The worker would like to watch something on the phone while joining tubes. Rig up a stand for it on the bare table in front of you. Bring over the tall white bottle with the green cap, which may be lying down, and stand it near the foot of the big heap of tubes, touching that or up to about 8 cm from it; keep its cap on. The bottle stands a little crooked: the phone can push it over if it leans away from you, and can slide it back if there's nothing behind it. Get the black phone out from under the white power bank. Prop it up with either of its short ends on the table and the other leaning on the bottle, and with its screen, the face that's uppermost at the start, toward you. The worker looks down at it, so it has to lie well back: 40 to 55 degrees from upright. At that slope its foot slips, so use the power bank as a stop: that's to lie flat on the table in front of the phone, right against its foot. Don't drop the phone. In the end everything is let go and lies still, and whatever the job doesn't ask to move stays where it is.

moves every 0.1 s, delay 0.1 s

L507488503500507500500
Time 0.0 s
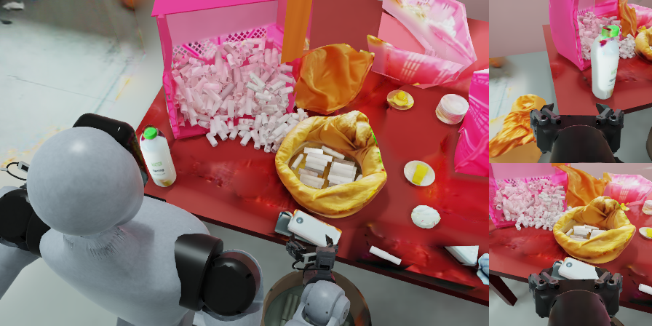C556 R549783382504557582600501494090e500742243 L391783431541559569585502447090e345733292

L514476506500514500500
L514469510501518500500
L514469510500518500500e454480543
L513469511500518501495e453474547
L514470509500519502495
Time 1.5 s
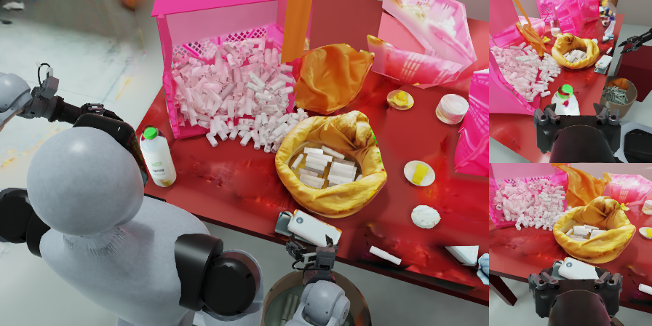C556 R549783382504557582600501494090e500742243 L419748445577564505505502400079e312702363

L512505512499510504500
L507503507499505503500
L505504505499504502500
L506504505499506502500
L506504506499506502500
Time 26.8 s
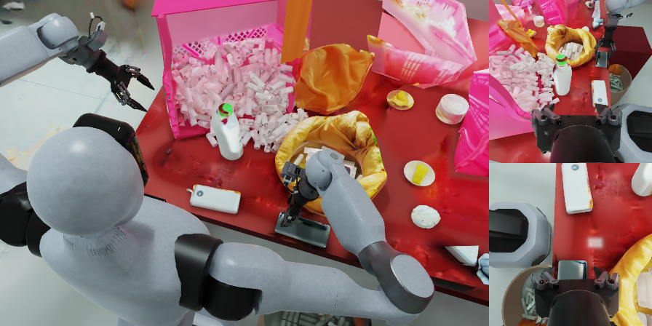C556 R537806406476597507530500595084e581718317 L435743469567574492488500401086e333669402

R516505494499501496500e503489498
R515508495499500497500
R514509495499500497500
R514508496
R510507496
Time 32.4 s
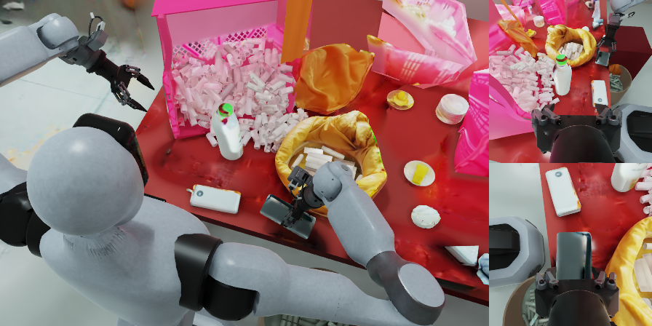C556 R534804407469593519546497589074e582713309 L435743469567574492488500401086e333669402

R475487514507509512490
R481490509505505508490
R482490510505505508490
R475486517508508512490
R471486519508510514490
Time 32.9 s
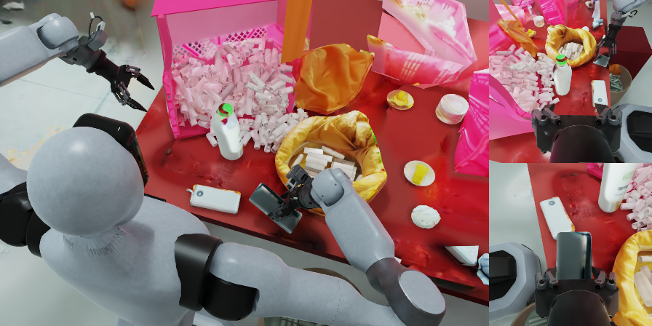C556 R523799414456583534559498581074e582713306 L435743469567574492488500401086e333669402

R472487519508510514490
R477488518508513509490
R482490515507516504490
R482490512506516502490
R482491513506516502490
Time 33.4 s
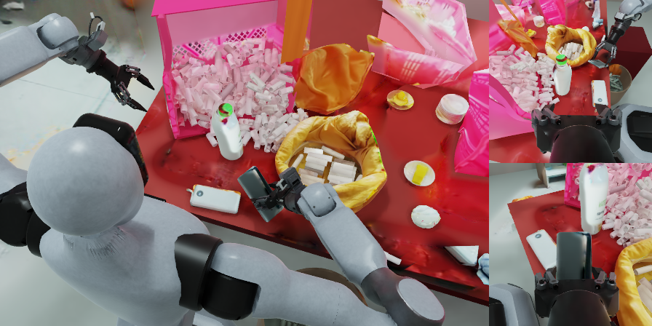C556 R514795423458571557578496562074e581716303 L435743469567574492488500401086e333669402

R481491514506516503490
R481491515506516503490
R482491516507516503490
R482491516507516503490
R483491516506517504490
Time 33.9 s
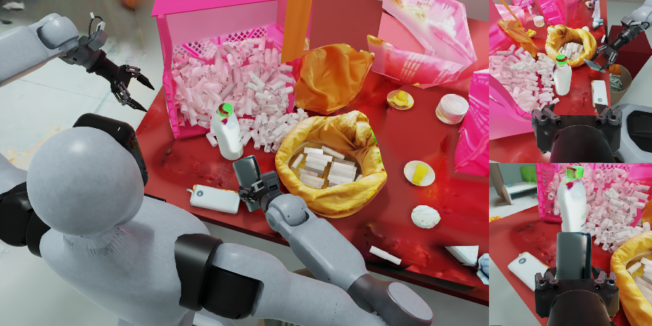C556 R507792432478563574594493534074e577727305 L435743469567574492488500401086e333669402

R483490517507517504490
R484490518507516503490
R484492517506516503490
R484493517506517503490
R484494517507517503490e467542526
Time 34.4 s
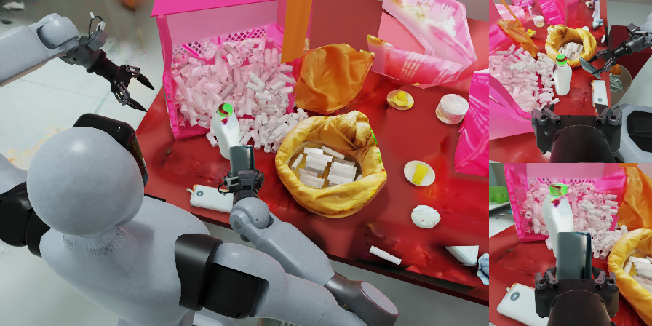C556 R501788441501553585600495502074e565748314 L435743469567574492488500401086e333669402

R484497516507517503490e463539526
R483499516506516503490
R481505513505509502490
R483509510503502500490
R488510507502500499490
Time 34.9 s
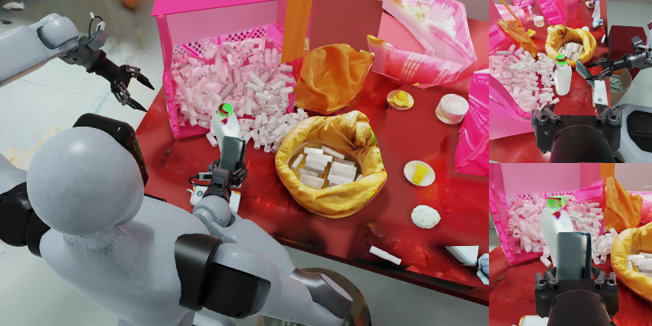C556 R493789448517545587598499481074e550764324 L435743469567574492488500401086e333669402

R490506506503500500490
R492504506
R494503505
R494501504502500500490e492506500
R495500504e492505500
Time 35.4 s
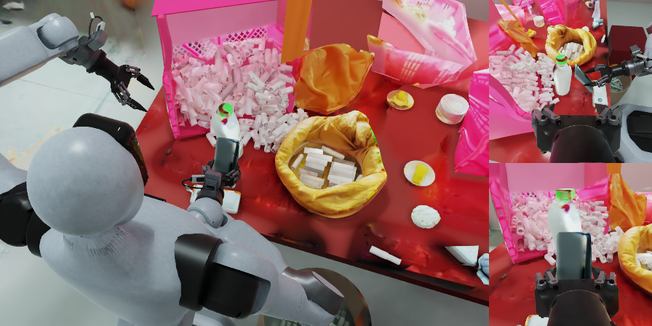C556 R489791450517542589598499481074e546767326 L435743469567574492488500401086e333669402

R496503503
R497501504502501500490
R496500504
R497501502
hold
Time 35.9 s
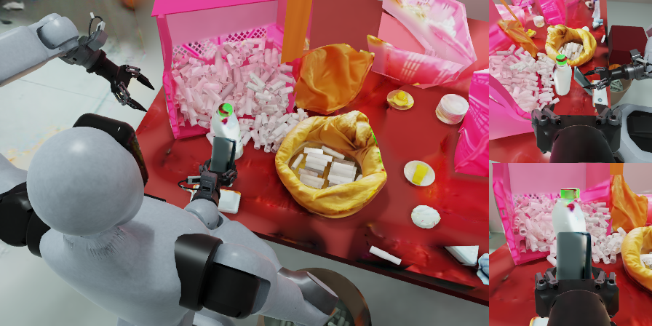C556 R486793451518541589598499481074e543769326 L435743469567574492488500401086e333669402

R501498501
R501498501
R501498501
hold
R500505501497500501490
R500511502494500501490
R500512504493500501490
R501510504494500501490
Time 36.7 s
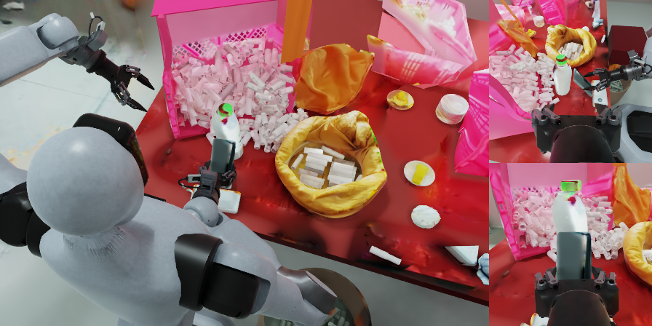C556 R486797451517547586598499481074e542769327 L435743469567574492488500401086e333669402

R502508504496500501490
R502504503
R501504502498500501490
R500505502497500501490
R500505502497500501490
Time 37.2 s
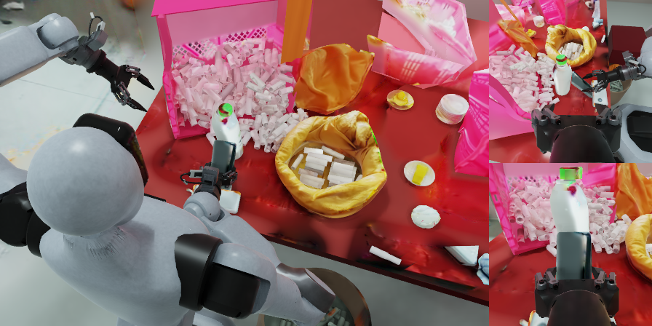C556 R486800452516553584598500481074e542769328 L435743469567574492488500401086e333669402

R500505502497500501490
R501505502497500500490
R501503502
hold
hold
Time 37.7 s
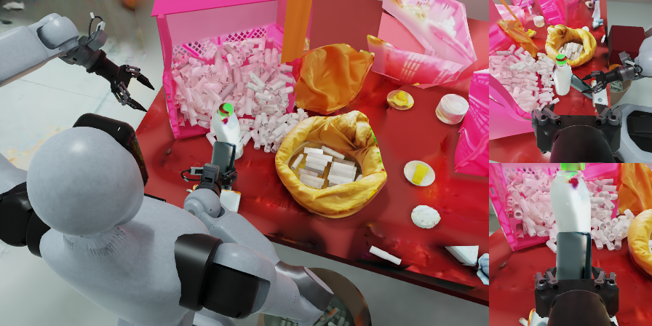C556 R486802452516556582598499482074e541770330 L435743469567574492488500401086e333669402

hold
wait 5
R500500500500500500517
R500500500500500500517
R500500500500500500515
R500501499500500500505
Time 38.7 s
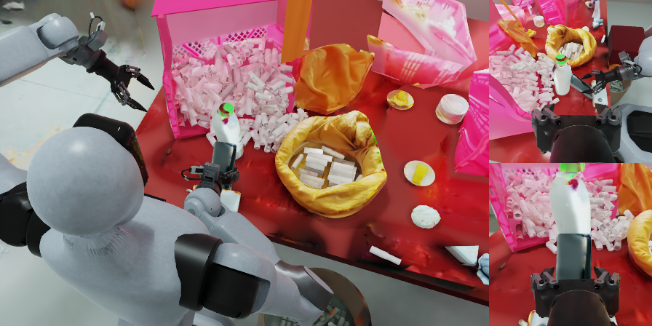C556 R486802453516555582598499481089e541770329 L435743469567574492488500401086e333669402

hold
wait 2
R497493488
R495485476
R498474468498496501500
R506469465497492501500
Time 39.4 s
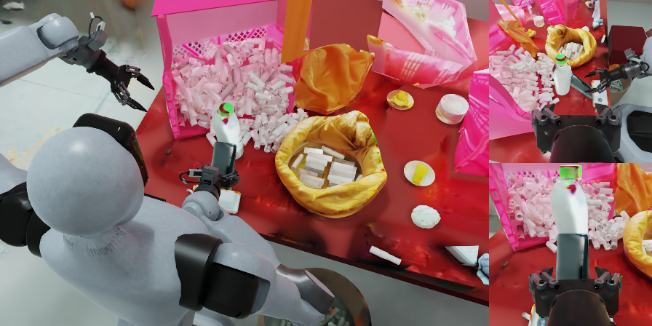C556 R486797445514557581599499483089e546766325 L435743469567574492488500401086e333669402

R517462468497489501500
R521462470496487501500
R525459472496487500500e559441483
R525458473497487500500e559428482
R516471486499492499500
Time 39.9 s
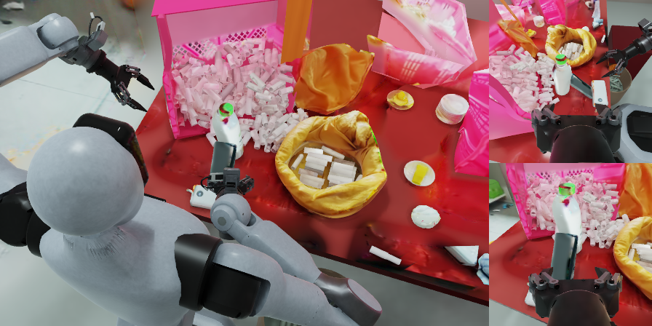C556 R496780428495564576600501505089e565750316 L435743469567574492488500401086e333669402

R506488497
R499498500
hold
hold
hold
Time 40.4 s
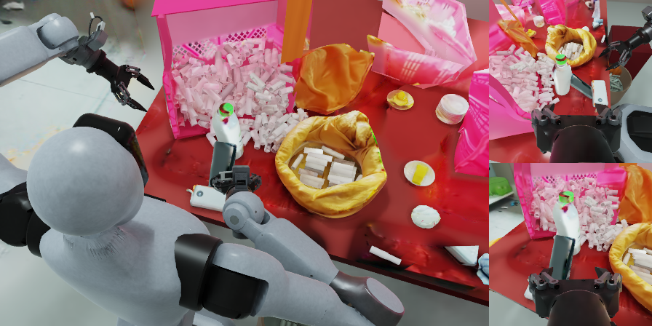C556 R497777427495564576600500507089e571741313 L435743469567574492488500401086e333669402

hold
hold
hold
hold
hold
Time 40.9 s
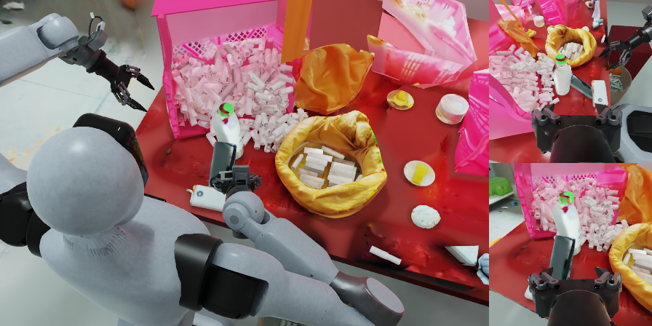C556 R497777428494564576600500508089e571741313 L435743469567574492488500401086e333669402

hold
hold
hold
hold
hold
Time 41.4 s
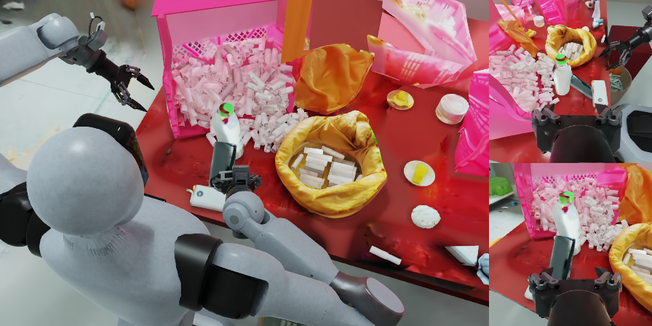C556 R497777428494564576600500508089e571741313 L435743469567574492488500401086e333669402

done
